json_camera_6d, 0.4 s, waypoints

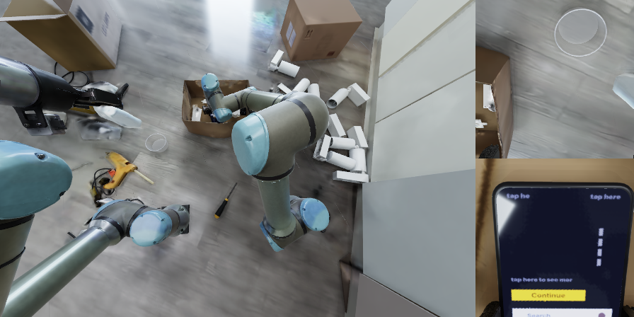R -145 -296 879, -9 9 99, -96 24 -11, 78. L -395 -159 397, -8 -18 98, -99 7 -7, 87. Camera 771, 4 -29 -96
{"right": {"position": [-0.145, -0.296, 0.879], "rotation": [0.248, 0.966, -0.067, -0.964, 0.240, -0.114], "gripper": 0.078}, "left": {"position": [-0.395, -0.159, 0.397], "rotation": [0.058, 0.980, 0.189, -0.995, 0.072, -0.070], "gripper": 0.087}}

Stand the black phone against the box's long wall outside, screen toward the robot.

{"right": {"position": [-0.144, -0.294, 0.880], "rotation": [0.253, 0.964, -0.075, -0.963, 0.244, -0.117], "gripper": 0.038}, "left": {"position": [-0.395, -0.159, 0.397], "rotation": [0.058, 0.980, 0.189, -0.995, 0.072, -0.070], "gripper": 0.088}}
